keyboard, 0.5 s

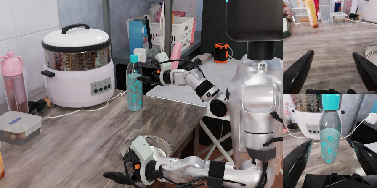R 20 426 1208, -72 18 67, 69 1 73, 78. L -70 520 728, -85 23 47, 49 3 87, 78. Camera 597, 0 39 92, 100 1 0

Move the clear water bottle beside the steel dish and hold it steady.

R> a38 f5 w34 q1 L> d1 r19 w12 k7 e6 j6 x24
